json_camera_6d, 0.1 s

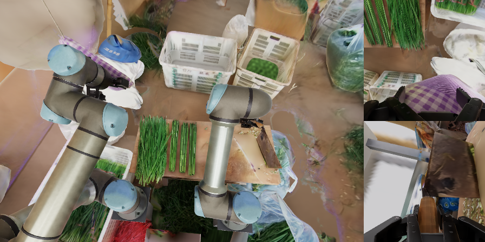R 442 16 1093, 87 40 -29, -8 70 71, 33. L -274 -143 775, 3 2 100, -100 -7 3, 88. Camera 1028, 1 -52 -85
{"right": {"position": [0.442, 0.016, 1.093], "rotation": [-0.487, 0.590, -0.644, -0.081, 0.703, 0.706], "gripper": 0.033}, "left": {"position": [-0.274, -0.143, 0.775], "rotation": [-0.071, 0.997, -0.017, -0.997, -0.070, 0.034], "gripper": 0.088}}

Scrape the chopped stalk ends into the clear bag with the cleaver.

{"right": {"position": [0.461, 0.015, 1.094], "rotation": [-0.509, 0.573, -0.642, -0.088, 0.708, 0.701], "gripper": 0.000}, "left": {"position": [-0.274, -0.143, 0.775], "rotation": [-0.071, 0.997, -0.017, -0.997, -0.070, 0.034], "gripper": 0.088}}
